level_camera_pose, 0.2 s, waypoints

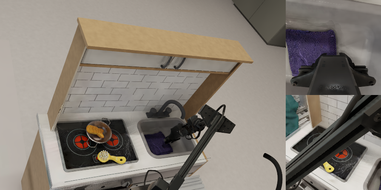R 531 887 731, -10 97 21, 87 -2 50, 27. Camera 912, 30 65 70, 91 -42 0
R633722433490597521587498550027

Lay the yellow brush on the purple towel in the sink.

R625706427490597521586498551028
